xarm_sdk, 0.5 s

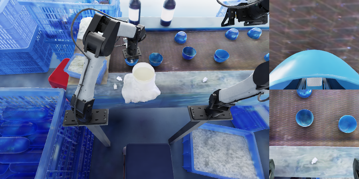R 277 -353 325, 49 1 -87, 2 -100 0, 98. L 375 75 -9, 9 2 -100, 22 -98 0, 23. Camera -239 105 688, 50 -5 -87, -5 -100 3
right.set_servo_cartesian([277.4, -353.3, 325.4, 180.0, -29.5, 1.0])
right.set_gripper_position(850)
left.set_servo_cartesian([375.1, 75.0, -9.4, 180.0, -5.4, 12.8])
left.set_gripper_position(201)

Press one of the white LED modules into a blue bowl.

right.set_servo_cartesian([277.4, -353.3, 325.5, 180.0, -29.5, 1.0])
left.set_servo_cartesian([356.5, 84.5, 78.2, 181.1, -6.6, 23.9])
left.set_gripper_position(205)
